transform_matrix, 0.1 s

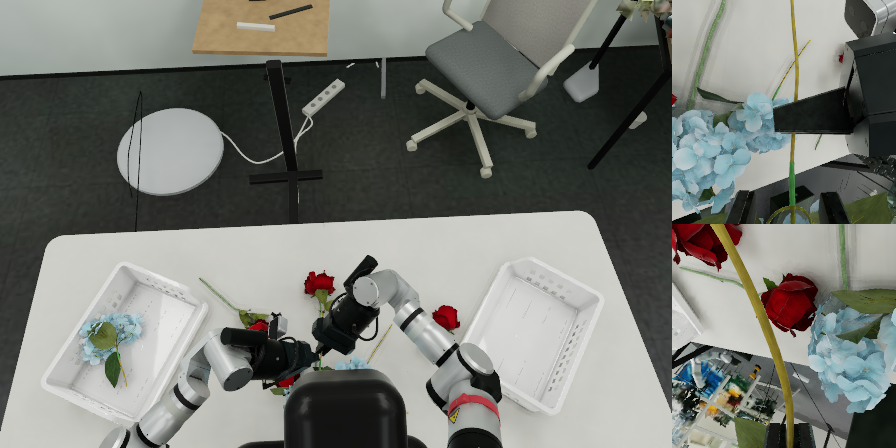R 321 12 198, -40 57 -72, -37 -82 -44, 2. L 283 48 246, 10 -64 -76, 21 -73 65, 36. Camera 44 -10 1417, 46 -2 -89, -4 -100 0
right matrix: 0.837 -0.369 -0.404 0.321 -0.088 -0.820 0.566 0.012 -0.540 -0.438 -0.718 0.198; gripper: 0.002
left matrix: 0.973 0.208 0.095 0.283 0.220 -0.734 -0.643 0.048 -0.064 0.647 -0.760 0.246; gripper: 0.036

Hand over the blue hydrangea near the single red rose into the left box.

right matrix: 0.837 -0.370 -0.404 0.322 -0.088 -0.819 0.567 0.012 -0.540 -0.438 -0.718 0.198; gripper: 0.000
left matrix: 0.974 0.206 0.095 0.284 0.218 -0.732 -0.645 0.039 -0.064 0.649 -0.758 0.239
